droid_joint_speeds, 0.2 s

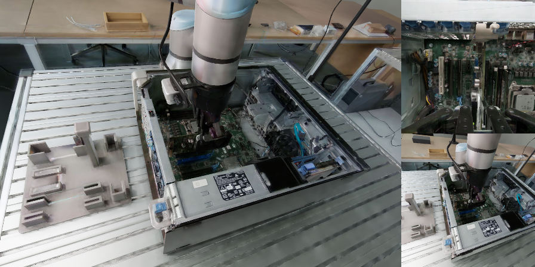R joints 59 -90 117 -116 -86 -121, 456 -101 140, 0 7 -100, -100 2 0, 16. Camera 724 -274 501, -57 35 -74, 35 92 17

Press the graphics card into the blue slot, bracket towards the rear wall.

[0.00, 0.04, 0.11, -0.15, 0.00, 0.00, 1.00]
